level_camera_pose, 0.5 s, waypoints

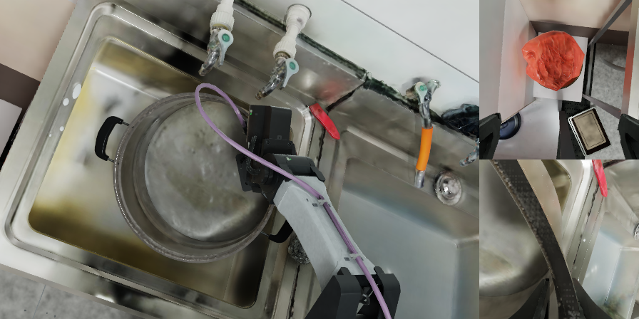R 566 925 370, 58 73 35, 74 -66 14, 14. L -104 746 369, 8 89 45, 99 -1 -16, 90. Camera 1207, 45 83 33, 88 -47 0
R642731343558573535574434514014 L474686342508589545599499484090

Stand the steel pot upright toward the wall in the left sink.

R651758342517598504598483498000
